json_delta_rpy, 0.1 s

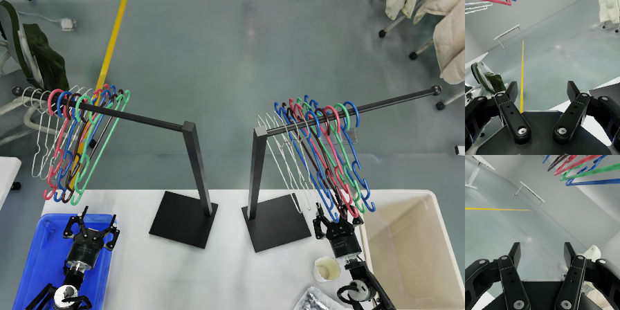R 519 -290 285, 97 24 2, 18 -75 63, 61. L 481 387 268, 98 -8 -20, -16 -89 -42, 78. Camera 159 -25 1223, 48 2 -88, 2 -100 -1

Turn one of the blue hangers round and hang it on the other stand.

{"right": {"position": {"x": -7.2, "y": -5.8, "z": 9.9}, "rotation": {"roll": 3.4, "pitch": -1.0, "yaw": 0.9}, "grip": 0.58}, "left": {"position": {"x": -7.9, "y": -5.9, "z": 2.0}, "rotation": {"roll": -3.3, "pitch": 1.8, "yaw": -0.5}, "grip": 0.83}}
